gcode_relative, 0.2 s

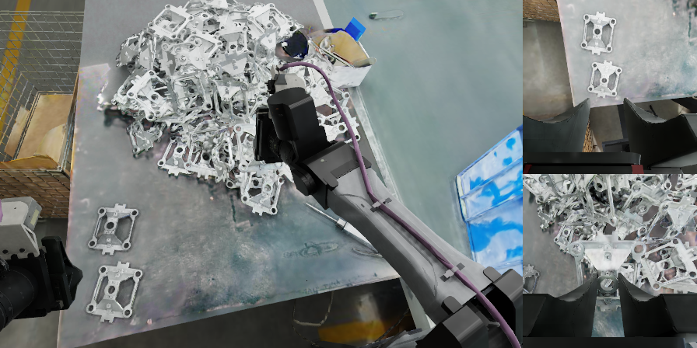R 465 -95 200, 80 15 -58, 0 -97 -26, 27. L 279 278 249, 62 -10 -78, -17 -99 0, 46. Camera 124 -4 763, 43 -11 -90, -25 -97 0

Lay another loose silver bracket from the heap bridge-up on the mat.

T1 G91 G1 X-0.2 Y1.6 Z-0.5 A0.0 B0.0 C0.0 S0.0
T2 G91 G1 X0.0 Y0.0 Z0.0 A0.0 B0.0 C0.0 S45.9
